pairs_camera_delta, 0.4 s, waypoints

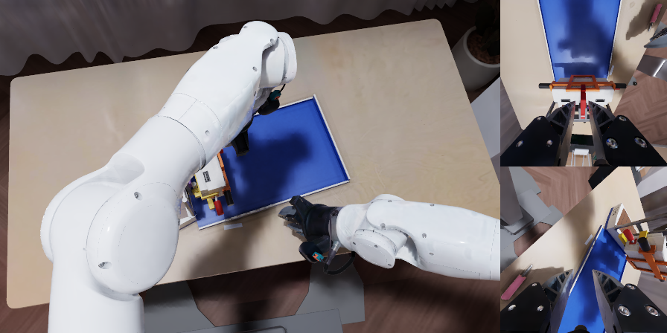R 84 112 901, -54 7 84, -64 -68 -36, 31. L -61 -53 820, -26 39 88, 31 90 -30, 18. Camera 999, 0 -32 -95

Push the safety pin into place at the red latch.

R: position x=+64 y=+29 z=+31 rotation rx=-18.4 ry=+14.9 rz=+16.4 | L: position x=+0 y=+0 z=+0 rotation rx=+0.0 ry=+0.0 rz=-0.1 grip=+1
